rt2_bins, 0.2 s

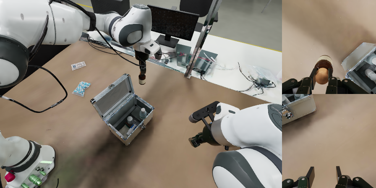R 399 -139 229, 14 19 -97, 80 -60 0, 46. L 636 241 232, -2 -4 -100, -84 -54 4, 26. Camera 134 -9 792, 52 27 -81, 46 -89 0

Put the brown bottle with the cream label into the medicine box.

0 128 128 128 128 128 128 122 92 110 132 128 128 126 255
